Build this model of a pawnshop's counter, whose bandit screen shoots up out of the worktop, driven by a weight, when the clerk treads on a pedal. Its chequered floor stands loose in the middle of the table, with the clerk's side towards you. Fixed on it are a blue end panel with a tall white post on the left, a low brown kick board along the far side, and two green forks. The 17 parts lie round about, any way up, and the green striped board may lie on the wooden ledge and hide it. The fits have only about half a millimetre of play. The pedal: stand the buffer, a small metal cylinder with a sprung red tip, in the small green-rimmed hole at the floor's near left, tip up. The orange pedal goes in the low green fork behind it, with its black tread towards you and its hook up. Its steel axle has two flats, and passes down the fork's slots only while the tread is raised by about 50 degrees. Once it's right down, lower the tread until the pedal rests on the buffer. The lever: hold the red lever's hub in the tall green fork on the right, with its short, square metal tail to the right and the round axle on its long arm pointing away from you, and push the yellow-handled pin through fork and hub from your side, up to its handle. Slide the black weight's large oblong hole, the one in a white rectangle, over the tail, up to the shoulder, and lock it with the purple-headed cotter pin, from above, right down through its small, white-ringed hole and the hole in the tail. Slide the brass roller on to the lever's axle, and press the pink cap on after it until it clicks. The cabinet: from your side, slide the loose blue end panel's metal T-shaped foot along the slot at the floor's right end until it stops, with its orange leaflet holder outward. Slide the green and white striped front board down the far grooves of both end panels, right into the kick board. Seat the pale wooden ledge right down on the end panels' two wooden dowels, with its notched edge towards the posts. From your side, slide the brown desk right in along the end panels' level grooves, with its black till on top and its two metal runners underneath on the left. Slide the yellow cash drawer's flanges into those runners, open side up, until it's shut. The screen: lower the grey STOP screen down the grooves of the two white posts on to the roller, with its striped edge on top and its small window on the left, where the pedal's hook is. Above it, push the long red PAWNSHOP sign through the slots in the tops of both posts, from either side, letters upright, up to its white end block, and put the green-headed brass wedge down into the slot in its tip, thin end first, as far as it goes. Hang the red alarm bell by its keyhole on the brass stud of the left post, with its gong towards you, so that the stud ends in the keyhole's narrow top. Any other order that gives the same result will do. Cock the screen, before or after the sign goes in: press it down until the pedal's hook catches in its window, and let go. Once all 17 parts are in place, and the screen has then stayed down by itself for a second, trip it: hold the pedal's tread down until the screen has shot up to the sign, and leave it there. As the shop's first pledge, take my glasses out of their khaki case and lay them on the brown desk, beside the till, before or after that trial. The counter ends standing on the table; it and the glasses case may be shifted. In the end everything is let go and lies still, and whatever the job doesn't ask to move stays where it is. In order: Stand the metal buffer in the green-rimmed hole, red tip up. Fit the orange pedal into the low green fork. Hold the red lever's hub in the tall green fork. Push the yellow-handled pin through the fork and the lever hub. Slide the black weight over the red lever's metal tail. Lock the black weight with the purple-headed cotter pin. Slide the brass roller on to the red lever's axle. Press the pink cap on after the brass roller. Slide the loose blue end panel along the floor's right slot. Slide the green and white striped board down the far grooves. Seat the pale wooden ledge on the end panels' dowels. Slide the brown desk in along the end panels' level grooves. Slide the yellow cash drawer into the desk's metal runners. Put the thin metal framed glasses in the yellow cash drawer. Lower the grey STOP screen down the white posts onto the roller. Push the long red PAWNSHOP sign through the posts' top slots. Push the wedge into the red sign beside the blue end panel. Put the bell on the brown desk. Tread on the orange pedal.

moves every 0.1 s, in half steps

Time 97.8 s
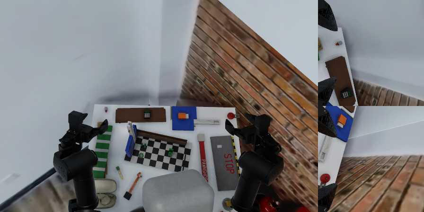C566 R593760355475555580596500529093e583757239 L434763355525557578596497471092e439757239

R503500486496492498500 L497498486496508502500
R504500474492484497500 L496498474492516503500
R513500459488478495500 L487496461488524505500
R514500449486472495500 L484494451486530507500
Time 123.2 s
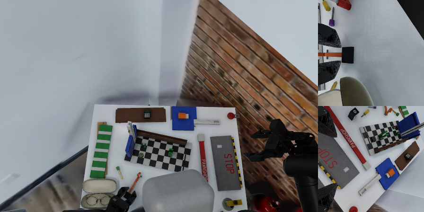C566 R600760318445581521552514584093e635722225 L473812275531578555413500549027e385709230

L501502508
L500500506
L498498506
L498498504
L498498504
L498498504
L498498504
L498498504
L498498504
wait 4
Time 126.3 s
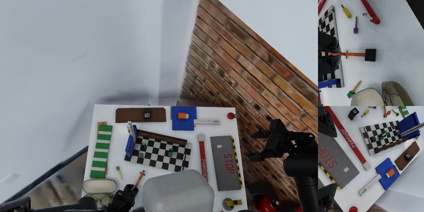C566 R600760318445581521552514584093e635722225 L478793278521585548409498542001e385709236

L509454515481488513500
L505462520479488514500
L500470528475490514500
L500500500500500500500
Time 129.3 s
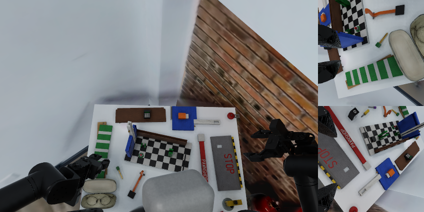C566 R600760318445581521552514584093e635722225 L445765305518588544409498540024e385657229

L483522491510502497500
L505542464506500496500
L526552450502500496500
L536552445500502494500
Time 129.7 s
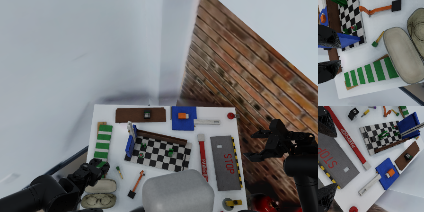C566 R600760318445581521552514584093e635722225 L445771301519585549409497541024e385658227

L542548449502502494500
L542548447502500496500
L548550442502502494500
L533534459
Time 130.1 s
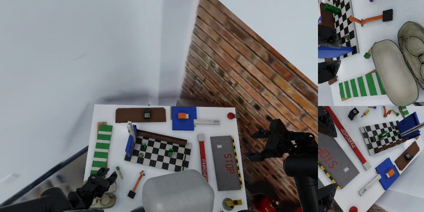C566 R600760318445581521552514584093e635722225 L453781292522582552409498542024e382668231

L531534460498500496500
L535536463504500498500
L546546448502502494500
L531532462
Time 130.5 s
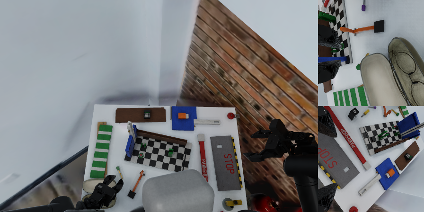C566 R600760318445581521552514584093e635722225 L460788285524581554410499543024e381679233

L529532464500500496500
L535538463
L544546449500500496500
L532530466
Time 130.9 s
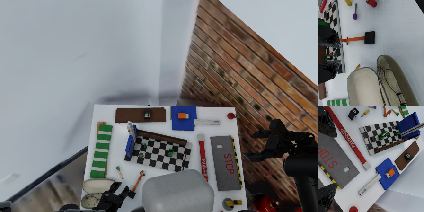C566 R600760318445581521552514584093e635722225 L466794278526579555410499543024e381691234

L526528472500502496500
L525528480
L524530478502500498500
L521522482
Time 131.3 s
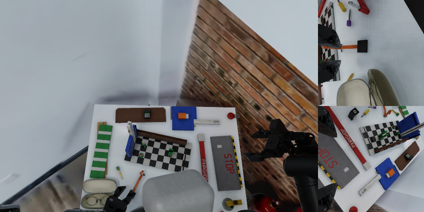C566 R600760318445581521552514584093e635722225 L471800275527578557410499544024e382699234

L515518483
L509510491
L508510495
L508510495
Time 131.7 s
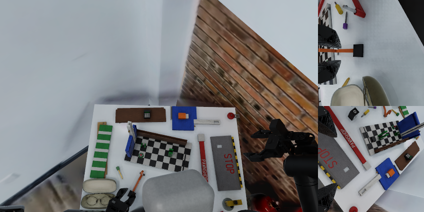C566 R600760318445581521552514584093e635722225 L473802273527578557410500544024e383703234

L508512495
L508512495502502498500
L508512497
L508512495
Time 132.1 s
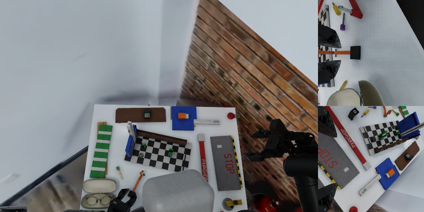C566 R600760318445581521552514584093e635722225 L474804273528577557410500544024e384706234

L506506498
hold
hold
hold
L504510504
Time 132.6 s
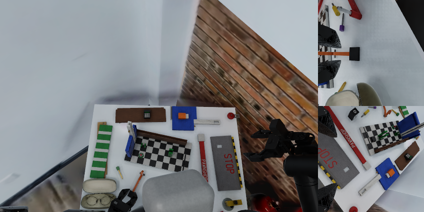C566 R600760318445581521552514584093e635722225 L475805273528577557410500544024e384707234

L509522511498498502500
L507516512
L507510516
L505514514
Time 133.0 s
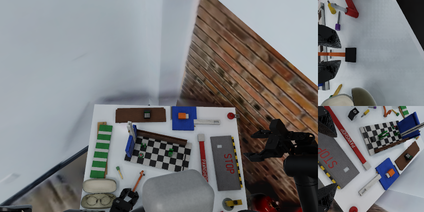C566 R600760318445581521552514584093e635722225 L476809274527578556410500544024e385711235

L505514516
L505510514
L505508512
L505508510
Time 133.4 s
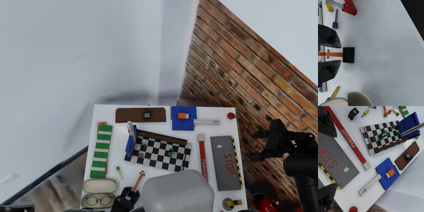C566 R600760318445581521552514584093e635722225 L477811276527578556410500544024e386713235

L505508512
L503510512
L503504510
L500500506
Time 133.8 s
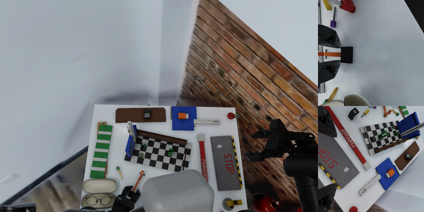C566 R600760318445581521552514584093e635722225 L477813277527578556410500544024e387715236

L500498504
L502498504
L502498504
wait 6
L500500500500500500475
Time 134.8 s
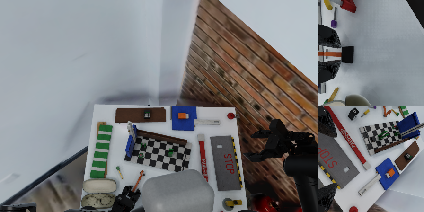C566 R600760318445581521552514584093e635722225 L477813278527578557410499544021e387715236

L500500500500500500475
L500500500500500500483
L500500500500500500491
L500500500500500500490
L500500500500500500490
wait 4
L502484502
